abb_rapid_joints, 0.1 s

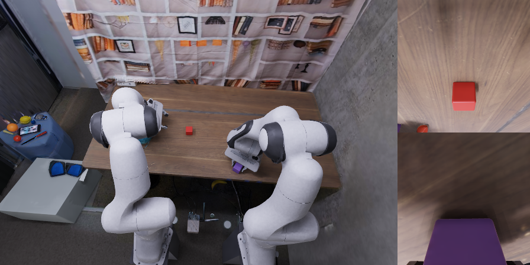R joints 2 21 5 -144 23 138 62, 356 -168 34, -43 25 -87, -51 -86 1, 41. L joints 10 32 5 -111 -60 113 5, 583 265 124, 6 -78 -62, 100 8 0, 78. Camera -170 44 1137, 56 2 -83, 6 -100 2
T_ROB_R: MoveAbsJ [1.9,20.8,5.4,-143.7,23.1,137.6,62.0], vmax, fine, tool0;
T_ROB_R: g_MoveTo 41.3;
T_ROB_L: MoveAbsJ [9.7,31.7,5.1,-111.3,-60.2,112.9,5.2], vmax, fine, tool0;
T_ROB_L: g_MoveTo 78.0;

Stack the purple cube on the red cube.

T_ROB_R: MoveAbsJ [2.4,16.0,5.6,-143.2,23.4,132.9,64.6], vmax, fine, tool0;
T_ROB_R: g_MoveTo 30.9;
